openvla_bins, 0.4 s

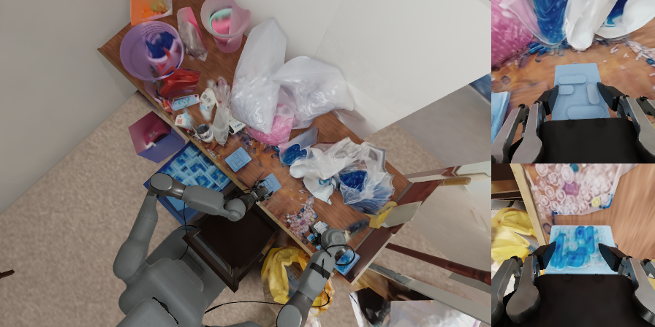R 388 382 1321, 13 23 97, 75 -66 6, 82. L 125 125 1379, 57 -30 77, 57 81 -11, 71. Camera 1436, 1 -15 -99

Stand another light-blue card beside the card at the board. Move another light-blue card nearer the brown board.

159 161 122 99 149 118 104 154 153 128 128 130 135 78
